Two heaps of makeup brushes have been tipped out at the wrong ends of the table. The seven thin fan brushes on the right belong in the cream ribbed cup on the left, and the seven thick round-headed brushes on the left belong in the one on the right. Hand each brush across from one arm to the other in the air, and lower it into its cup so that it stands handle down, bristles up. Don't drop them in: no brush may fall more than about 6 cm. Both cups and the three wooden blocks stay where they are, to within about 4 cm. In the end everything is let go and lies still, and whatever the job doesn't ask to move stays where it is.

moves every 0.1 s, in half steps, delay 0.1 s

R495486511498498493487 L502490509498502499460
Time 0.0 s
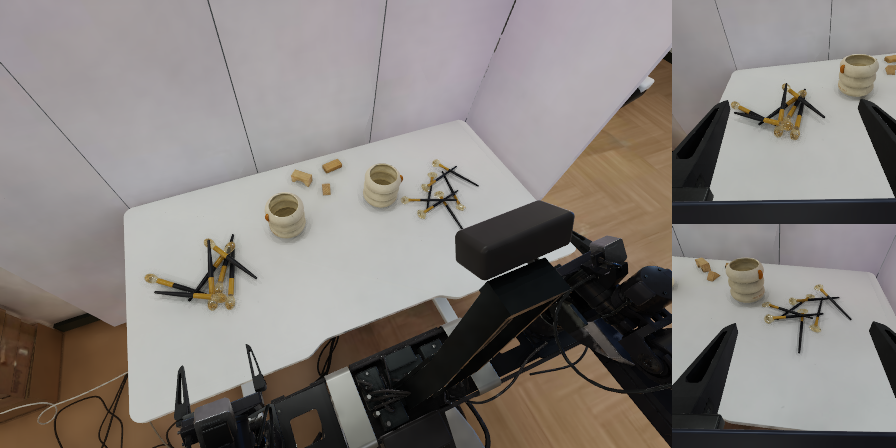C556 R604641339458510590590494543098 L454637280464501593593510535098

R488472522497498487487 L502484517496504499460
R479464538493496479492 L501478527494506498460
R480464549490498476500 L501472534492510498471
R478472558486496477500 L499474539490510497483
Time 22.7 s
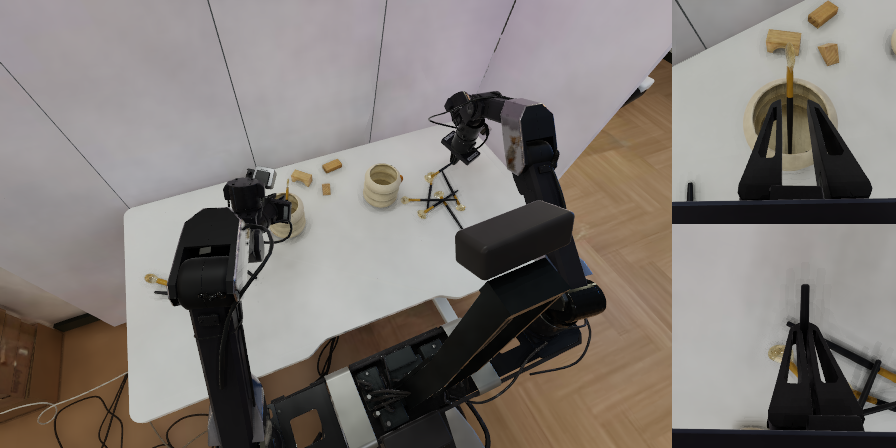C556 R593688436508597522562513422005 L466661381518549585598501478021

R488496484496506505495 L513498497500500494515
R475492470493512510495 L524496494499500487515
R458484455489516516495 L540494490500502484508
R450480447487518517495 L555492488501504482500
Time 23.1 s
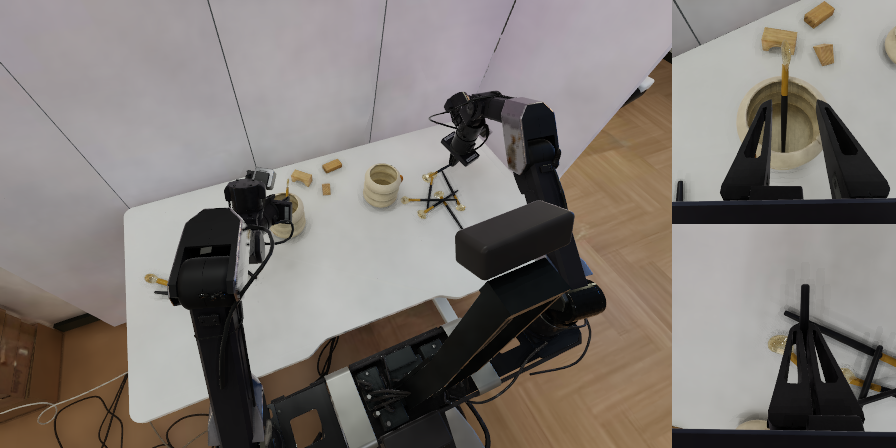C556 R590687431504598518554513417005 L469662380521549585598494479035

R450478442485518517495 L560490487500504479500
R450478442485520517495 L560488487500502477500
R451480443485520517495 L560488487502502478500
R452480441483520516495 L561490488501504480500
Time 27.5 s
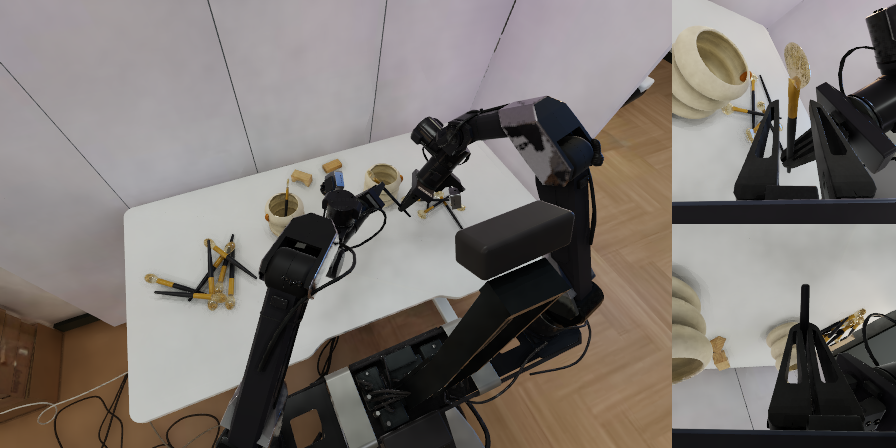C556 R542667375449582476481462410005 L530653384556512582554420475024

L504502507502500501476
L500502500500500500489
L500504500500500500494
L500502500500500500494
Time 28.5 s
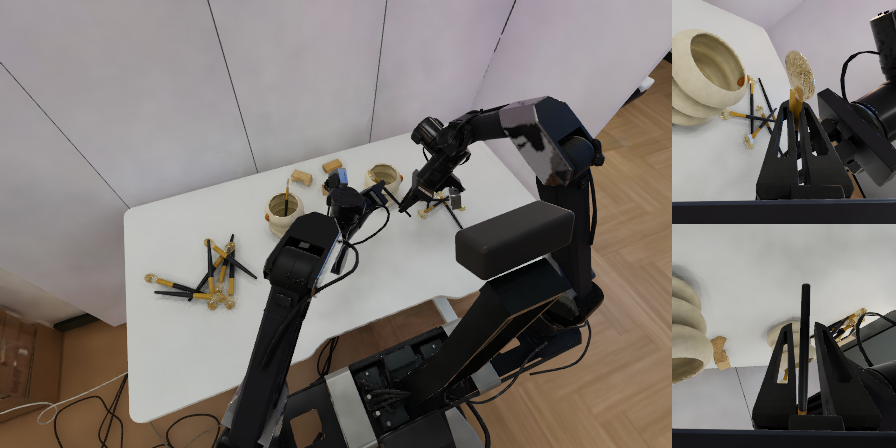C556 R542667375449582476480462410018 L530653385555511582554420475007

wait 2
R509482505 L497500497
R520466510 L495500495
R522466519502500499500 L476496496500500508494
R521476522503500497500 L457490496502498515494
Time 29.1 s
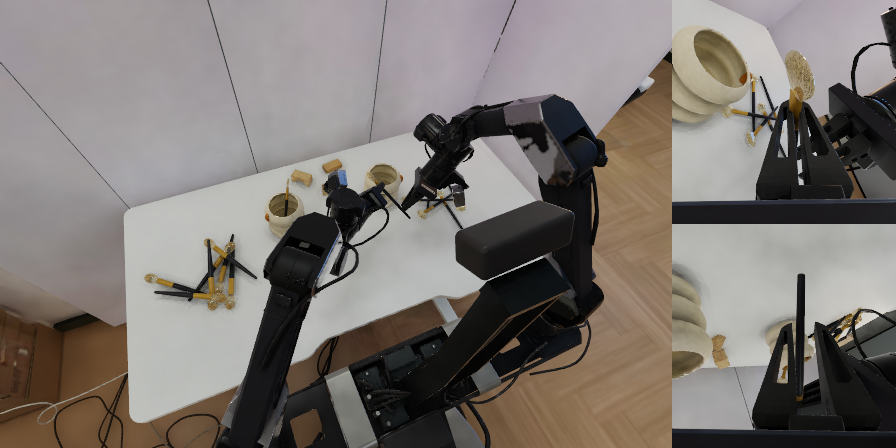C556 R544662375449583476481461410018 L530655384555513582556421476007

R524496527506496487500 L434478498505496520494
R530512535510496480500 L423476500506496524494
R529522539511496476506 L419478498505496526494
R527524537509494475506 L420478497505496526494
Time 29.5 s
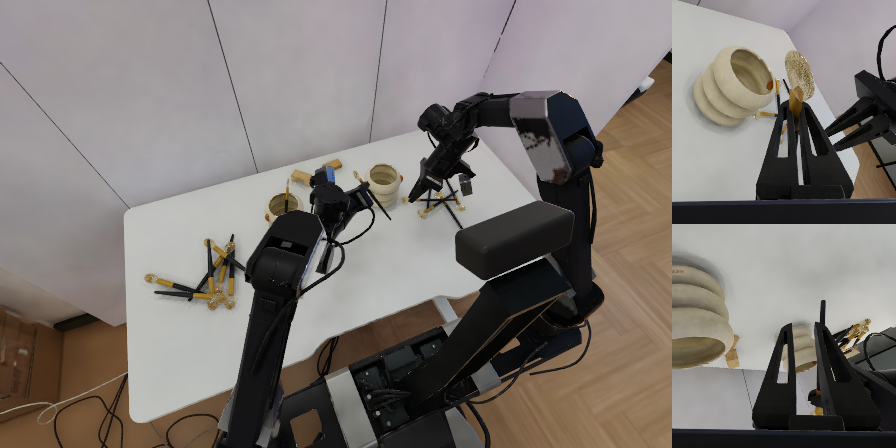C556 R549663381460589479479469407020 L517652383550520584569433474007

R525526538509494475500 L421478495504496524494
R527528539511494476500 L420478497504496524494
R527528537511494476500 L420478497505496526494
R527526537510494478500 L420478497505496526494
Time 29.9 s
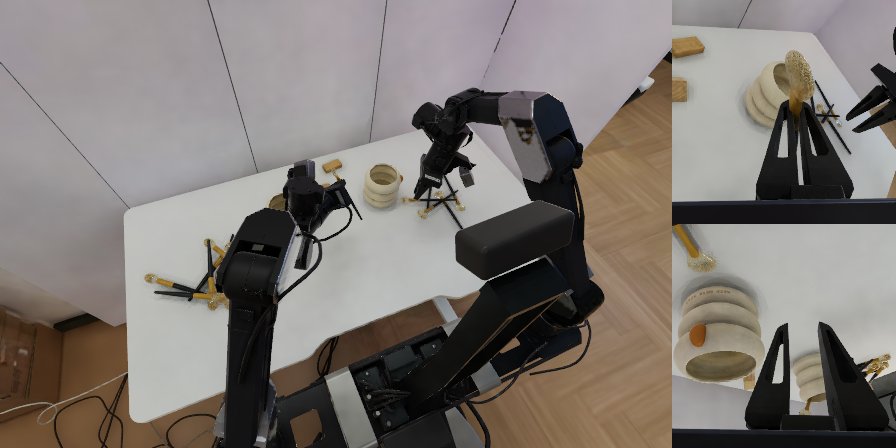C556 R554668387477596485480480404023 L502649383544526586582448474007

R527526537508494477500 L422478495504496524494
R527528537509494475500 L422478495504494524494
R525528536511494476500 L421478495505496526494
R526528534511494476500 L421478495505496526494
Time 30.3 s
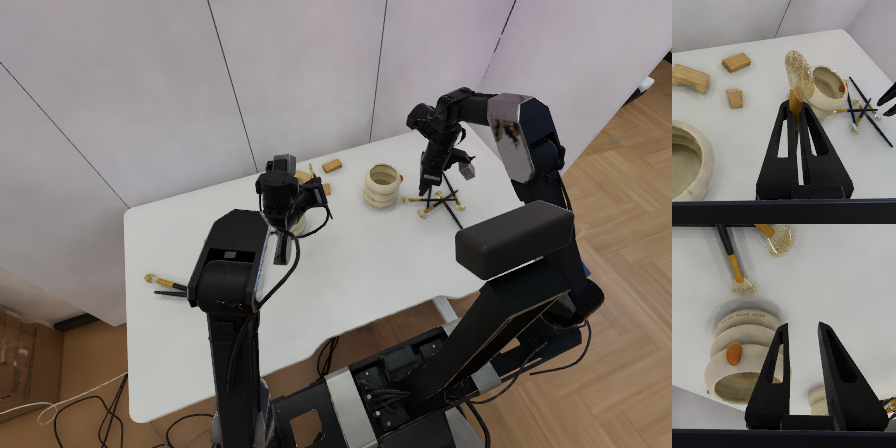C556 R559673394494599492481491402023 L488646382537531588590466474007

R526526534509494475500 L421478501506494524494
R524526532508492477500 L426480506506496524494
R513520520506494487500 L450484507504498516494
R512516516503496488500 L460486516503498511494
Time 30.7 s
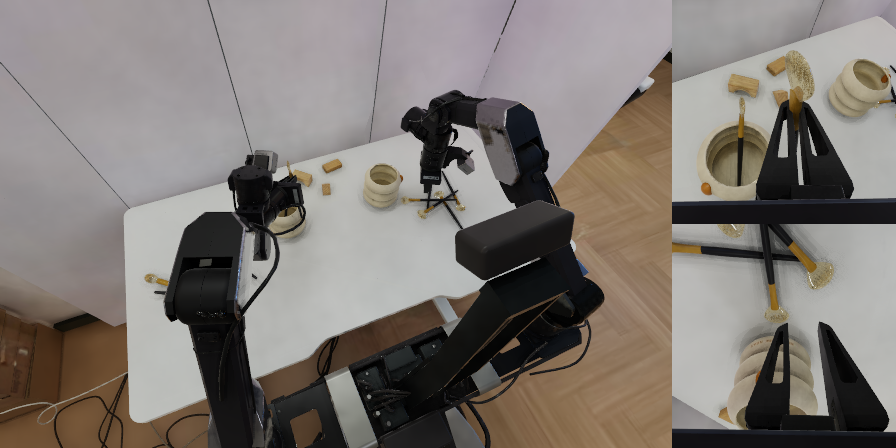C556 R564677399508600497485498401023 L474644382528534590596482477007

R514514518506496487500 L467490522503498513494
R512514518506496487500 L468492524505498514494
R509514513503496488500 L469498521503498511494
R508510510502498492500 L478500521500498508494
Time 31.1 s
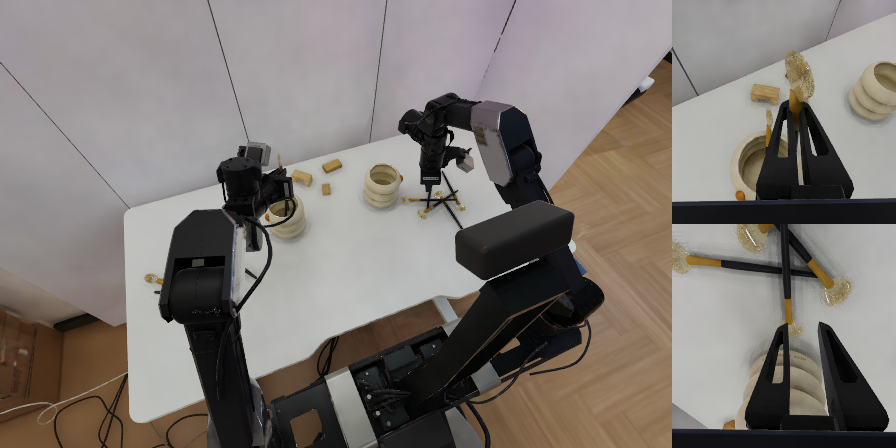C556 R566679403516599501487503401023 L470642386526534590597491476007

R506508508502498494500 L483500518500498506494
R506506508502498494500 L487498517
R506506508502498494500 L487500515501498504494
R505508505 L487500517
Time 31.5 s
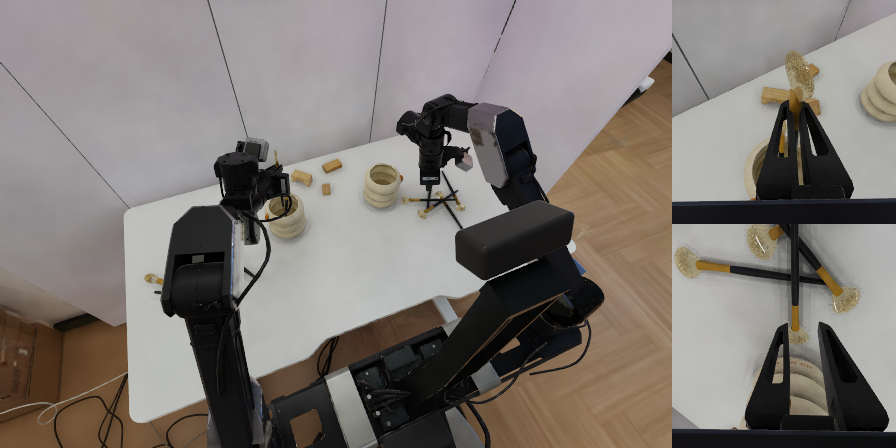C556 R567680404520598503488505401023 L468642389524535591597494477007

R505506505502498494500 L487500515501498504494
R505504505 L489500511
R503504503 L492500506
R502504501 L493498502
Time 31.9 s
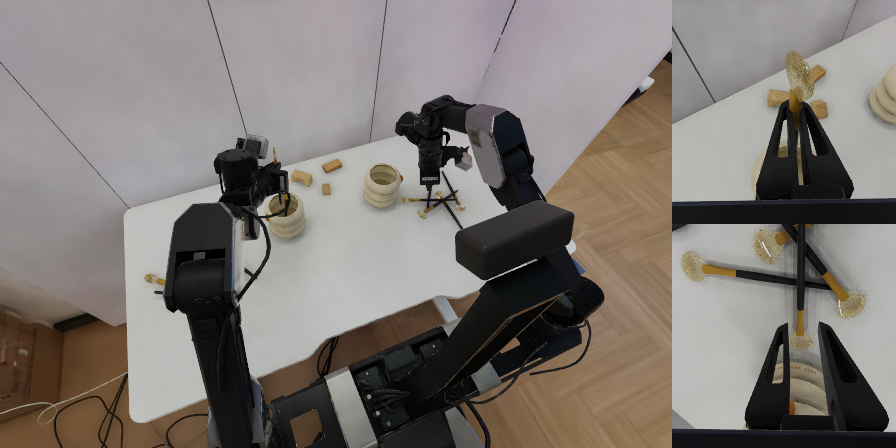C556 R568680405522598504488506401023 L467642391523535591597496477007

L493496502
L493498502
L496496501
L496498501
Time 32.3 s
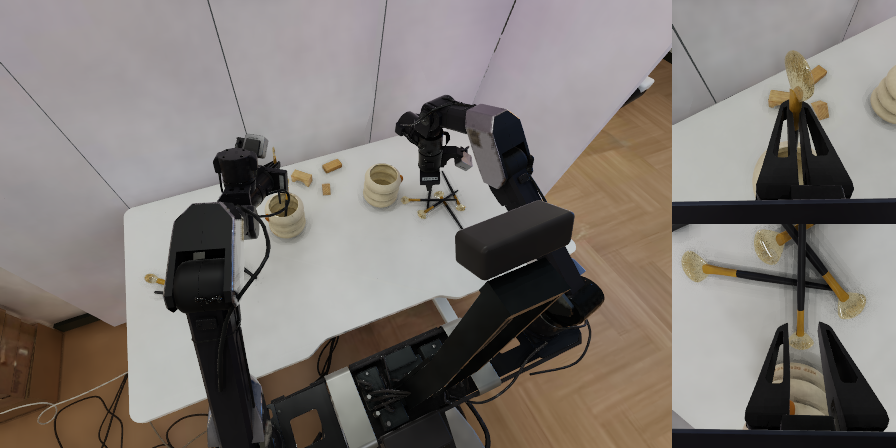C556 R568680405522598504488506401023 L466642391522535591597496478007

hold
hold
hold
hold
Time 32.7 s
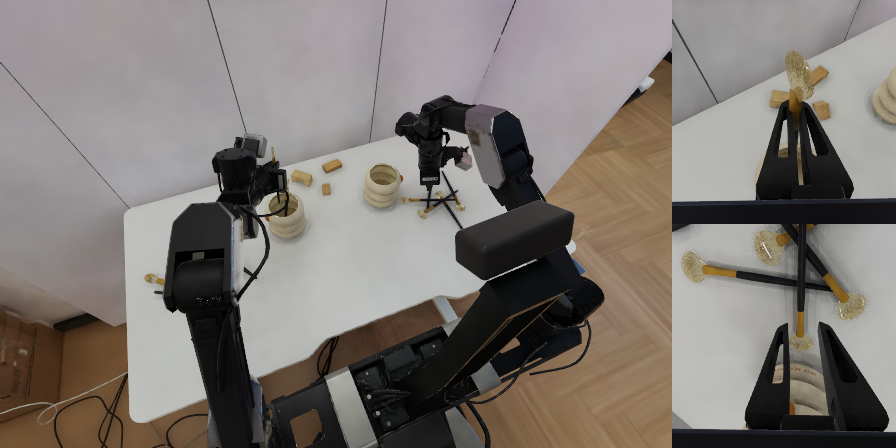C556 R568681405522597504489506401023 L466642391522535591597496478007

R500514500500500508500 L500520500498500501494
R500528500498500516500 L500540500496502501494
R504544499495500526500 L498566499489502501494
R507550504496502530500 L496582499485500500494
R510546501496504522500 L498582499485500500494
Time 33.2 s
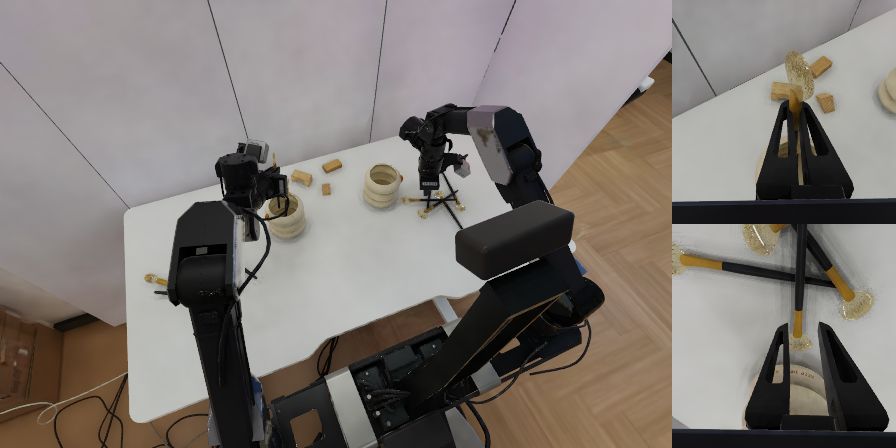C556 R567689405506600502490503401023 L465651392522540589597496478007

R509542498496502513500 L501578498487500501494
R504534499498500508500 L501570498489500501494
R502532501 L501562498489502501494
R502530501 L501552498491500502494
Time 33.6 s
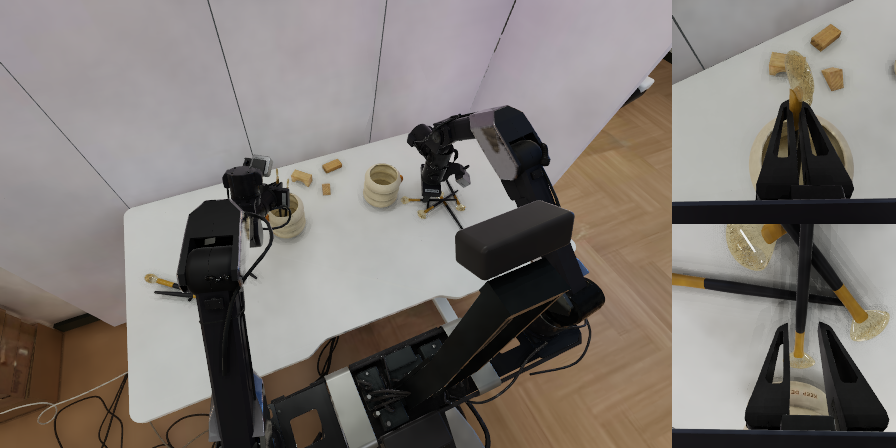C556 R567696405501600501489501401023 L465665392522547586597495478007

R502530501 L501546498494500500494
R502518501499502502477 L502526499496500499516
R500508500499502502477 L502510499498500499516
R502504501499502502489 L502502499500500500512
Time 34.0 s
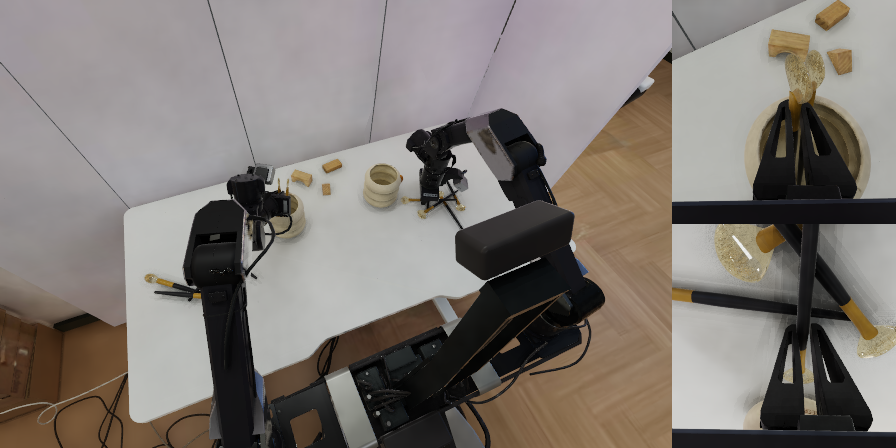C556 R567699405500600501490501401007 L465671391522549584597495478020

R502504501499502502494
R502504501499502502494
R504504501499502502494
R502504501
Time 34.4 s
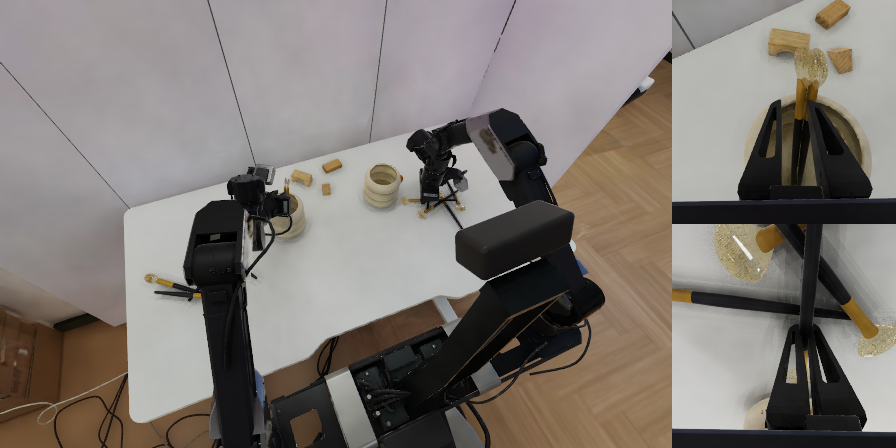C556 R567699405500600501489501401007 L465671391522549584597495478021

R502490501 L498490491
R502478499 L497480482
R502458501 L493464471
R497442503 L491458464
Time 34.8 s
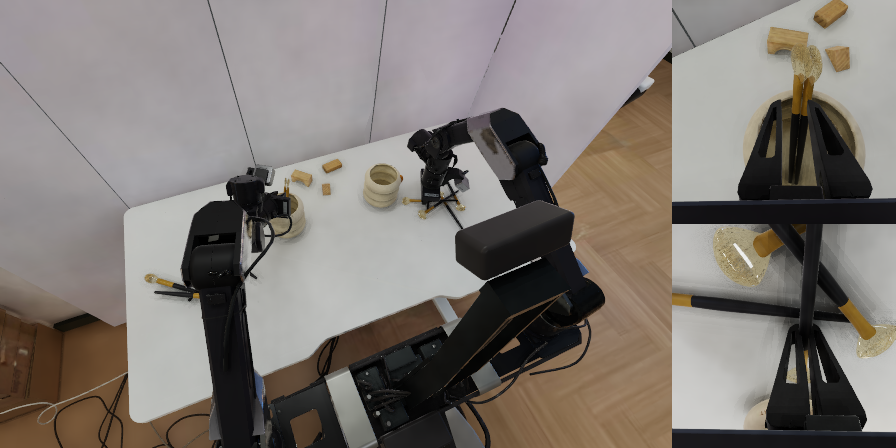C556 R568698404501600499489499401007 L465668389521549584597495478021

R493440509 L491460466
R495448509 L493468471
R496468505 L497484482
R497482503 L498496491
